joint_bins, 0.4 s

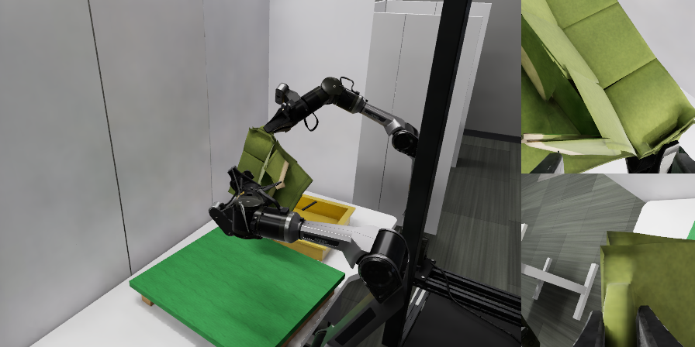R joints 18 97 -113 47 64 4, 370 -51 473, 41 83 -37, 40 -53 -75, 12. L joints 7 63 -57 -80 65 -38, 282 153 408, 54 -82 -19, 57 20 80, 46. Camera -238 874 866, 51 -74 -43, -82 -57 0

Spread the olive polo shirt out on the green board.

129 124 119 124 119 151 0 123 122 130 123 118 182 116
